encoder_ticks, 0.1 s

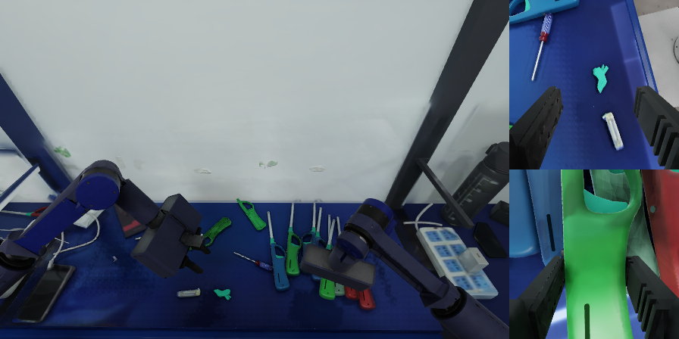R joints -20 78 44 -96 20 106 68, 582 -192 48, 24 -10 -96, -37 -93 1, 34. L joints 0 80 -41 -84 -72 93 45, 573 129 158, -11 -49 -87, -98 22 0, 41. Base. Camera 295 0 693, 74 1 -67, 0 -100 -1
1816,2933,2545,959,2272,3251,2818,34,2046,2959,1587,1096,1233,3108,2560,41,0,0,2048

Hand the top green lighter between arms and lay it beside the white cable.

1842,2961,2547,946,2275,3303,2828,0,2046,2959,1587,1096,1233,3108,2560,42,0,0,2047
